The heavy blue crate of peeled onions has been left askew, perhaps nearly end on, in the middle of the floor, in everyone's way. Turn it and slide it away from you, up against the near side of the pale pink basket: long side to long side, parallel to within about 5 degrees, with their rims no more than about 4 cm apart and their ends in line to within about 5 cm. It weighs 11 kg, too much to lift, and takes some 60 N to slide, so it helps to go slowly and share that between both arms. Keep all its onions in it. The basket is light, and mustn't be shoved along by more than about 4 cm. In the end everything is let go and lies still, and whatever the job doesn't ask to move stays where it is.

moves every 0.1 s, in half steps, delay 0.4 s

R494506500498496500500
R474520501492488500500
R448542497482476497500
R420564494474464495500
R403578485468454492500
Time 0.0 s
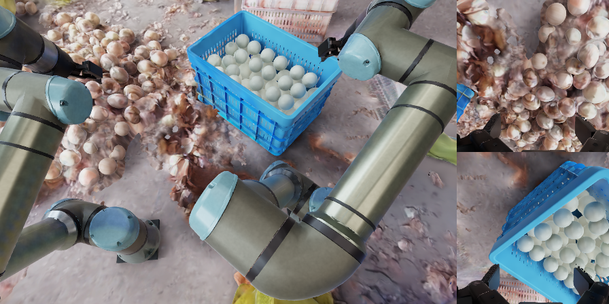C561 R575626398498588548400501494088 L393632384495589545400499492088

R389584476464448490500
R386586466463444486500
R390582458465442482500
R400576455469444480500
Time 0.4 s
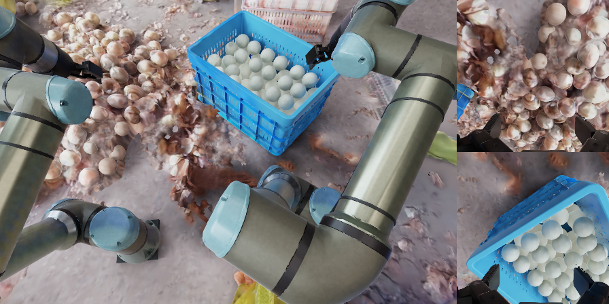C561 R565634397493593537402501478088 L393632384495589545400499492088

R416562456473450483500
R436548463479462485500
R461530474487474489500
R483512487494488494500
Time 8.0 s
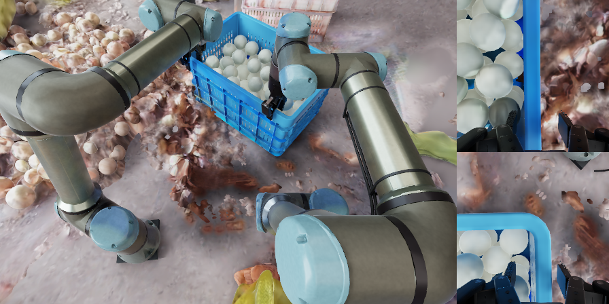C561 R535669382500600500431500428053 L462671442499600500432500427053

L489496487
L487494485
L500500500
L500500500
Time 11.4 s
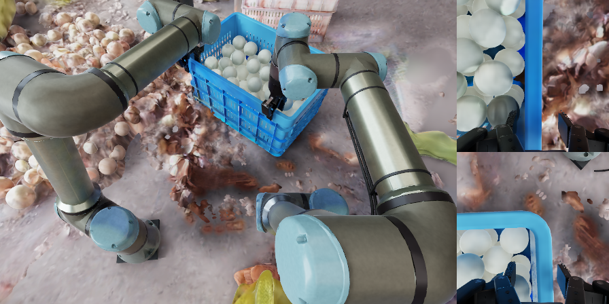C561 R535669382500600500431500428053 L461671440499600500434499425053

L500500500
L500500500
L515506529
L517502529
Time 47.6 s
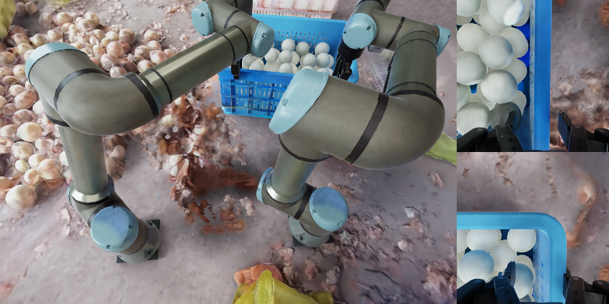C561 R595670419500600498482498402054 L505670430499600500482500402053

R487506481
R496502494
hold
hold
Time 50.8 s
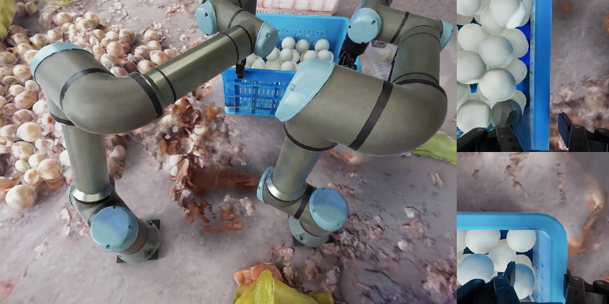C561 R599670423499600498488498401054 L508670430500600500488500401053

R496502492
R496502492
R500500500
hold
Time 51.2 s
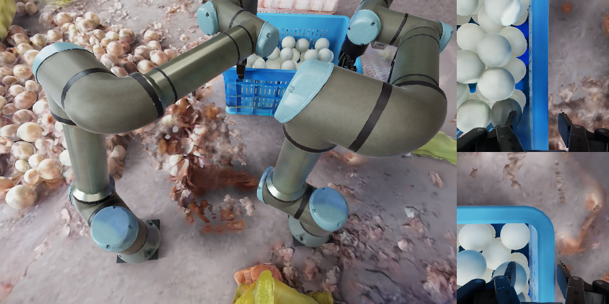C561 R598671422499600498488498401053 L509670430500600500488500401053

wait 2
R507500510502498500500 L499500510
R515500521504496500500 L499500518500496500500
R521498529504494498500 L499500526500494502500
R513498519 L497500516
R507494520 L499498520
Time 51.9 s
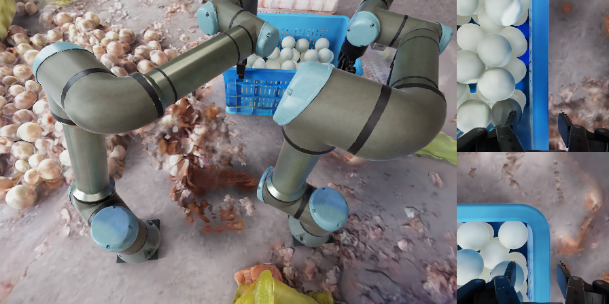C561 R598671422499600498488498401053 L509670431500600500488500401053

R503492524 L499494524
R504490532 L500492534
R500500500500500500500 L500500500500500500500
R500500500 L500500500
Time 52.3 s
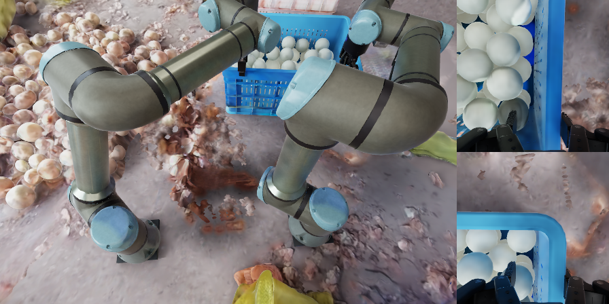C561 R601671425500600500491500400053 L509670434500600500490500400053

R495502484 L498506500
R495504488 L496506498
hold
hold
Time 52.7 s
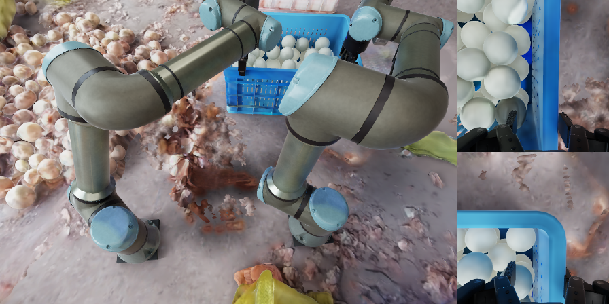C561 R601671427500600499491499400053 L509670434499600499490499401053

hold
hold
hold
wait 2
R504498494502498500500 L500500502500498500500
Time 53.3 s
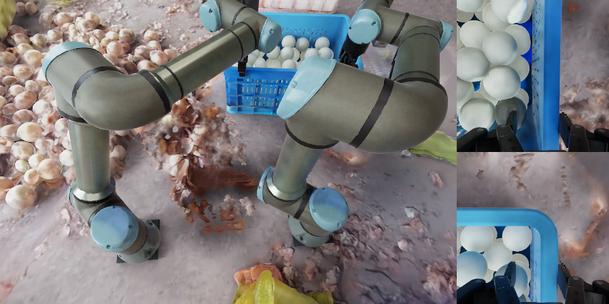C561 R600671425500600499491499400053 L509671434499600499490499401053

R509496488 L500500506502496500500
R500496492 L497496516
R490498501 L497494524
R482500505 L495494528
R484500505 L494492534
R500500500 L500500500500500500500
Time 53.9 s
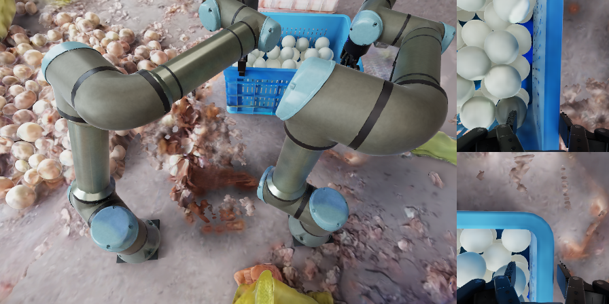C561 R601671424500600500492500400053 L509670435499600499491499400053

R500500500 L500500500
L501506480
R496500502 L502504496
hold
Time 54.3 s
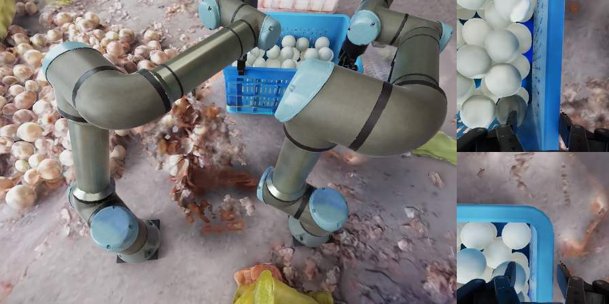C561 R599671424500600500492500400053 L508669436499600498492498400053

hold
hold
hold
hold
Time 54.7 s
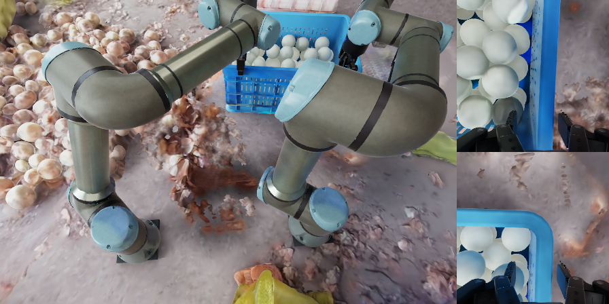C561 R600670424500600500492500400053 L508670435499600498492498400053

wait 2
R503500510 L501500510502502500500
R507500522500504500500 L503500518504504498500
R507500522 L503500518
R505498522 L501500522
R503494524 L501496526
R504490532 L502494534
R500500500500500500500 L500500500500500500500
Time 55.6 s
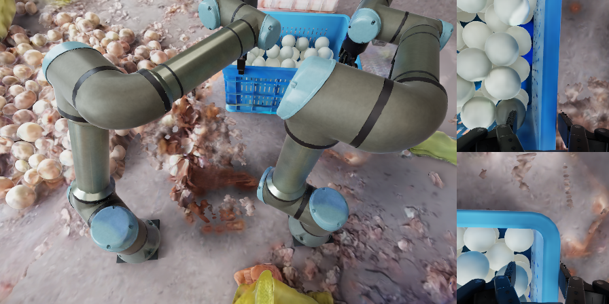C561 R600670427500600500490500400053 L509669436500600500490500400053

R500500500 L500500500
R498502498 L501498512
R498502494 L500504504
L498502502
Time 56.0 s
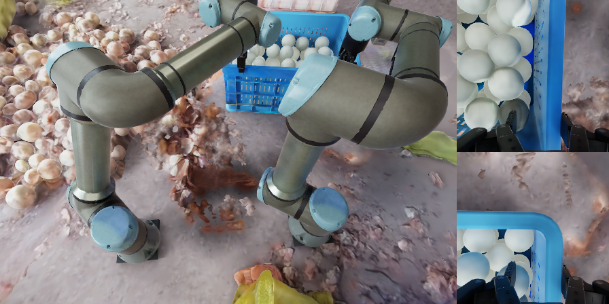C561 R600671427499600498490498401053 L509669438500600499490499401053

hold
hold
hold
hold
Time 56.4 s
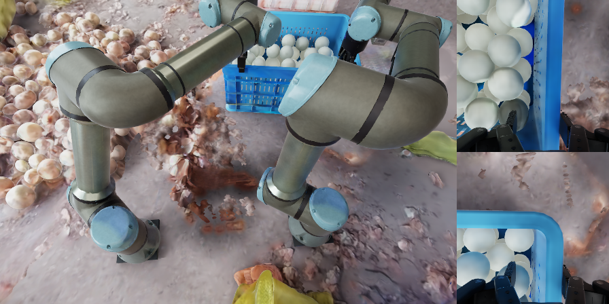C561 R600671427499600498490498401053 L509669437500600499490499401053

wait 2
R500500502 L500504500
R502500506502500500500 L498504500
R501496518 L499500512
R503492528 L499496524
R502490534 L502492534
R500500500500500500500 L500500500500500500500
R500500500 L500500500
L496502502
R496502492 L496508494
L502496498
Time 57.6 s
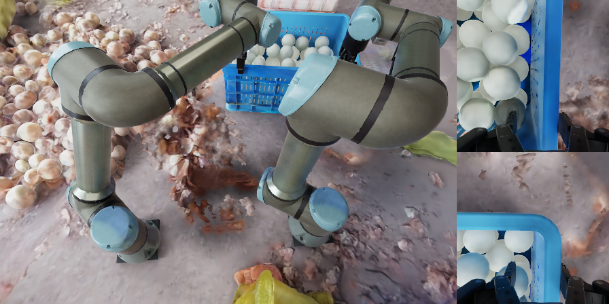C561 R600671427500600498490498401053 L509670437499600497489497401053

L502496498
R500500506 L502496502
R501500512504500500500 L502496506506500500500
R503496522 L503494518
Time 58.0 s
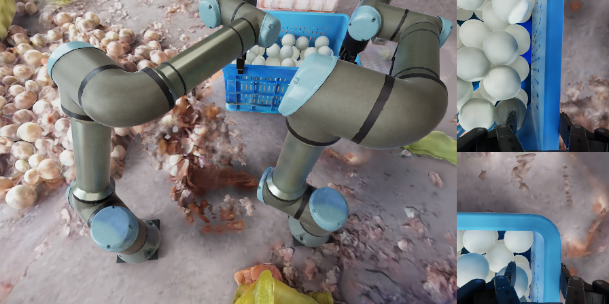C561 R600671427500600498490498401053 L508671437499600497489497401053

R503494528 L503494526
R502490532 L504488532
R500500500500500500500 L500500500500500500500
R500500500 L500500500
L497508480
R496504492 L499506476
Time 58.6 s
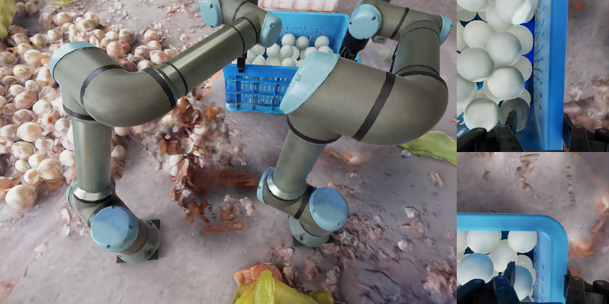C561 R601671429500600499490499401054 L508671439498600499489499401053

L501500488
L501500490
hold
hold
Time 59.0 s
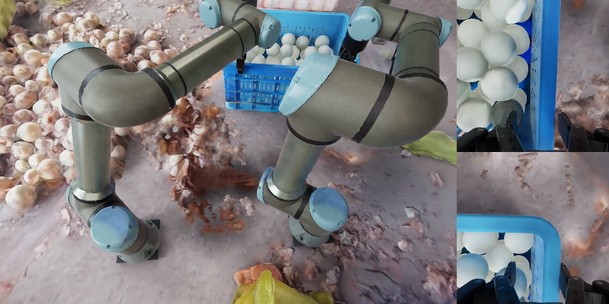C561 R600671428500600499490499401053 L508671438498600499489499401053

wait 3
R502500506 L499500512
R501498510500502500500 L499500524502502498500
R501498512 L498500530
R501496518 L500498530
R503494526 L502494530
R504492534 L502494534
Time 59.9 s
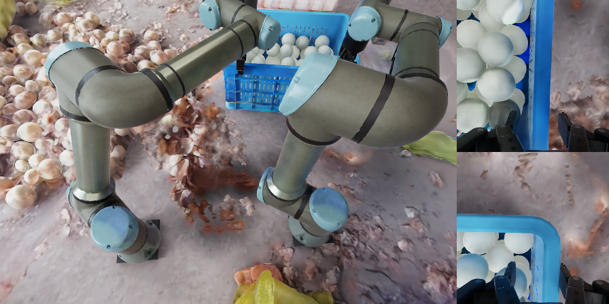C561 R601671429500600499490499401053 L508671438499600499489499401053

R504488540 L502490542
R500500500500500500500 L500500500500500500500
R500500500 L500500500
R495500484 L500504506
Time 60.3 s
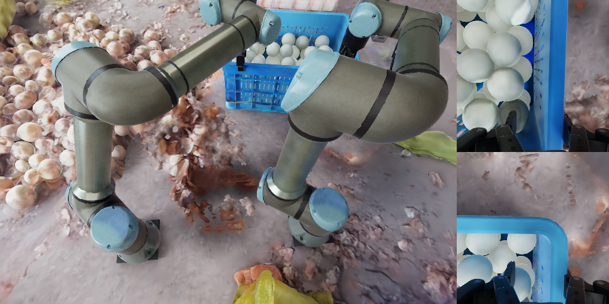C561 R601670431500600498489498401054 L508670441499600499488499401054

R493504488 L497512490
hold
hold
hold
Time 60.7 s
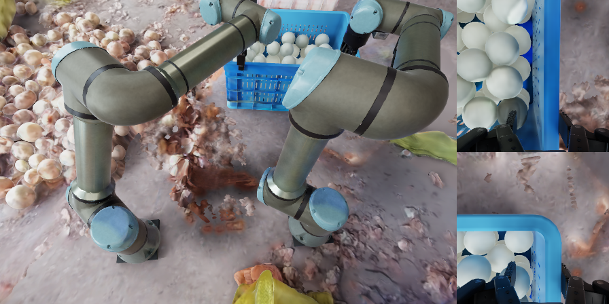C561 R602669432500600498489498401053 L509670441500600499488499401053

hold
R503500510502498500500 L500498508500496500500
R505500518504496500500 L501498516502494500500
R506496530 L501496526
R504492532 L500496530
R504490534 L502494534
R500500500500500500500 L500500500500500500500
R500500500 L500500500
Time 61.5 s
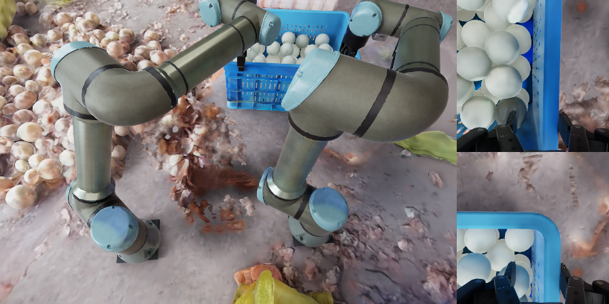C561 R602670432500600500490500400053 L509670441500600500490500400053

R493506480 L504494502
R497506490 L498506496
L498504494
hold
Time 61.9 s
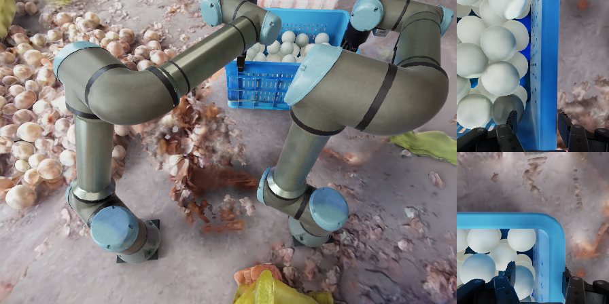C561 R602669435500600499490499400054 L509671442499600499490498400053

hold
hold
R504500496502498500500 L500500504
R509500490 L499500510502496498500
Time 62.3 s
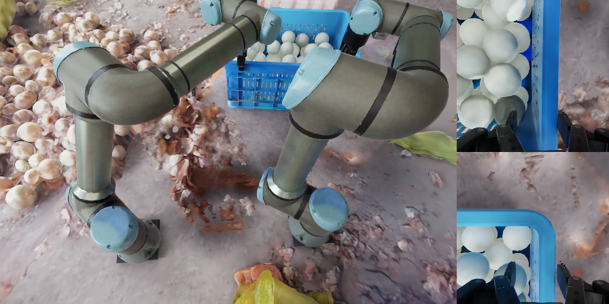C561 R602670433500600499490499400053 L509670442499600499490499400053

R500500492 L497498520
R490500499 L495496526
R484500505 L493494528
R484500505 L492490534
R500500500 L500500500500500500500
R500500500 L500500500
L506512468
